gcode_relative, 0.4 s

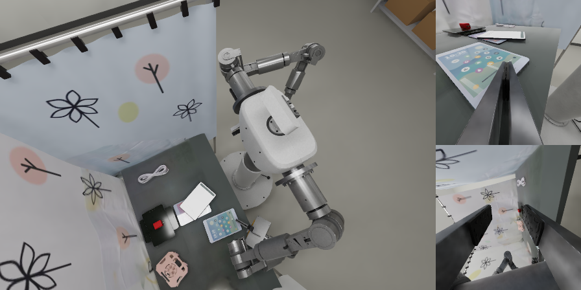R 58 -193 212, 99 8 -14, -15 18 -97, 45. L 246 265 22, 53 -78 -33, -83 -56 -2, 0. Camera 346 200 1302, -14 -31 -94, -90 43 0

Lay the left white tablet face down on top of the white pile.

T1 G91 G1 X0.0 Y0.0 Z0.0 A0.0 B0.0 C0.0 S45.0
T2 G91 G1 X-20.5 Y-1.1 Z8.9 A0.1 B0.1 C0.0 S0.0
